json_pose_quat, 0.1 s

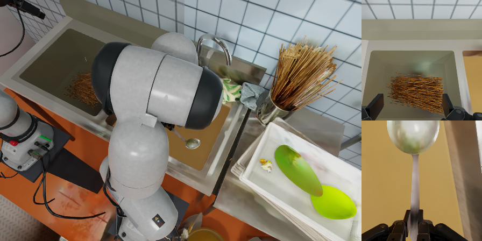R 336 -200 263, -23 2 -97, -95 22 23, 16. L 348 360 651, 48 -2 -88, -1 -100 2, 90. Camera -29 -447 1208, 39 21 -90, 47 -88 0
{"right": {"position": [0.336, -0.200, 0.263], "rotation": [0.085, 0.618, -0.777, -0.078], "gripper": 0.016}, "left": {"position": [0.348, 0.360, 0.651], "rotation": [0.009, 0.969, -0.001, 0.247], "gripper": 0.090}}

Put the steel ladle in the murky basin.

{"right": {"position": [0.340, -0.180, 0.219], "rotation": [0.082, 0.632, -0.765, -0.086], "gripper": 0.000}}
